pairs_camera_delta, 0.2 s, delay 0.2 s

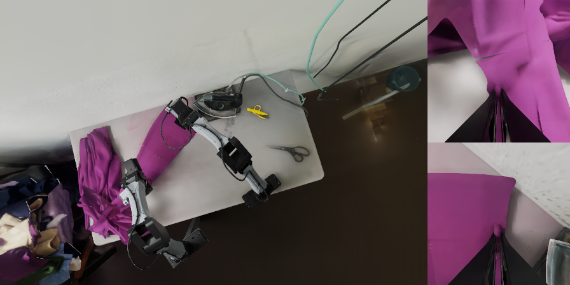R -164 -131 1226, -35 -14 93, 55 -83 8, 9. L -355 231 1181, -23 38 89, -69 -71 13, 8. Camera 1236, 0 -11 -99

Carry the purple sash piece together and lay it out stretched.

R: position x=-6 y=+0 z=+6 rotation rx=-0.1 ry=-1.0 rz=-0.5 grip=-9 | L: position x=-9 y=-2 z=+2 rotation rx=+1.1 ry=-1.7 rz=-1.8 grip=-8
